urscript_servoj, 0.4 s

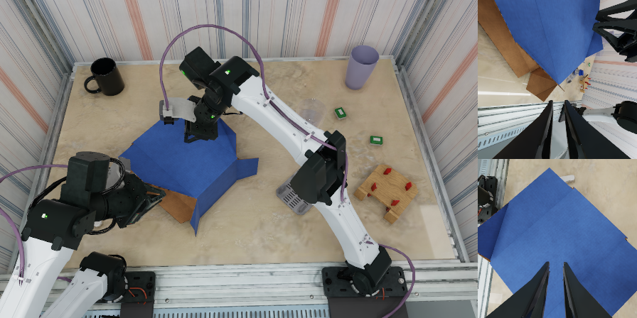R joints 47 135 145 -79 -23 -43, 315 115 203, -5 51 -86, 100 6 -2, 19. L joints -18 36 45 -58 28 -59, 154 171 210, 41 -61 -68, 33 -59 73, 16. Camera -169 -2 936, 50 0 -87, -2 -100 -1
servoj([0.8168, 2.3585, 2.5339, -1.3752, -0.3994, -0.7476]) # right
rq_move(201) # right
servoj([-0.3087, 0.6312, 0.7821, -1.0103, 0.4954, -1.0226]) # left
rq_move(211) # left

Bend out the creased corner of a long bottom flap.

servoj([0.8413, 2.3859, 2.5365, -1.3304, -0.3531, -0.7183]) # right
rq_move(199) # right
servoj([-0.3075, 0.6328, 0.7739, -1.0305, 0.4961, -1.0436]) # left
